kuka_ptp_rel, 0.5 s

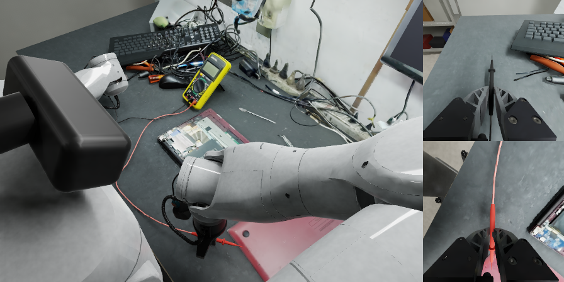R joints 16 -83 -39 -123 64 48 14, 211 2 47, 0 0 -100, 83 56 0, 8. L joints 111 -44 -113 -96 -92 11 77, 259 666 43, 7 70 -71, 100 -10 0, 8. Camera 52 -185 713, 40 49 -77, 77 -64 0

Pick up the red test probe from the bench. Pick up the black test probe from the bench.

R: PTP_REL {A1 -0.62, A2 7.19, A3 0.77, A4 0.93, A5 7.68, A6 -5.08, A7 -7.54}
R: GRIP(0.0)
L: PTP_REL {A1 14.88, A2 -0.25, A3 -5.35, A4 -12.90, A5 -0.32, A6 9.47, A7 -6.07}
L: GRIP(0.0)
